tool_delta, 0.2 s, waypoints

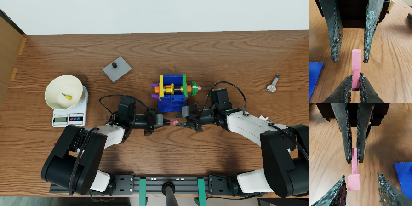R 68 712 179, -92 38 -2, -2 0 100, 32. L 20 713 171, 95 30 2, 3 -1 -100, 5. Camera 799, -4 94 34, 100 4 0

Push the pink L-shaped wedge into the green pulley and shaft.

R496492504500499503499 L502500499500501501495
